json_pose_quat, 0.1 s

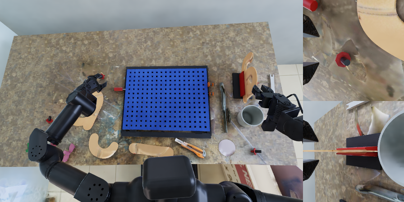R 474 -473 215, 71 -5 -70, 7 100 0, 30. L 598 401 95, 58 -10 -81, 74 47 48, 43. Camera 145 -14 1127, 28 9 -95, 1 -100 -9
{"right": {"position": [0.474, -0.473, 0.215], "rotation": [0.386, 0.030, 0.922, -0.015], "gripper": 0.030}, "left": {"position": [0.598, 0.401, 0.095], "rotation": [0.288, 0.503, 0.806, 0.118], "gripper": 0.043}}

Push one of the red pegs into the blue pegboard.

{"right": {"position": [0.474, -0.473, 0.214], "rotation": [0.387, 0.031, 0.922, -0.015], "gripper": 0.029}, "left": {"position": [0.616, 0.446, 0.074], "rotation": [0.235, 0.603, 0.739, 0.186], "gripper": 0.042}}
